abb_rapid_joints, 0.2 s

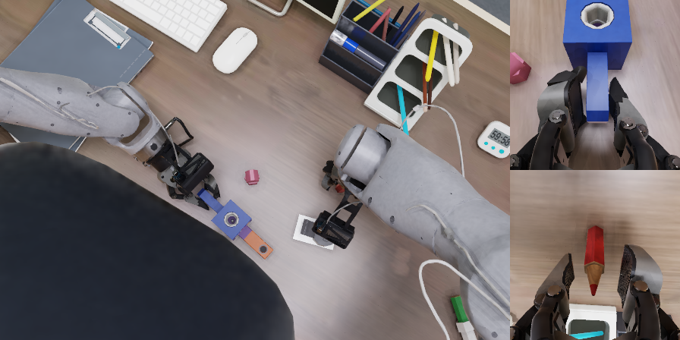R joints 18 -79 -56 -85 -110 -34 -24, 401 -118 53, 0 -1 -100, -6 100 -1, 45. L joints 39 -40 9 -83 75 -30 31, 235 92 25, -14 -87 -47, -99 16 0, 19. Camera 194 -44 967, 15 9 -98, 54 -84 0
T_ROB_R: MoveAbsJ [18.3,-79.1,-55.8,-84.8,-109.5,-33.7,-23.6], vmax, fine, tool0;
T_ROB_R: g_MoveTo 44.9;
T_ROB_L: MoveAbsJ [39.3,-40.2,8.6,-83.5,74.9,-30.4,30.6], vmax, fine, tool0;
T_ROB_L: g_MoveTo 19.5;

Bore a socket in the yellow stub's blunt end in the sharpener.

T_ROB_R: MoveAbsJ [25.1,-77.3,-54.6,-89.9,-108.5,-35.8,-25.9], vmax, fine, tool0;
T_ROB_R: g_MoveTo 45.5;
T_ROB_L: g_MoveTo 0.0;
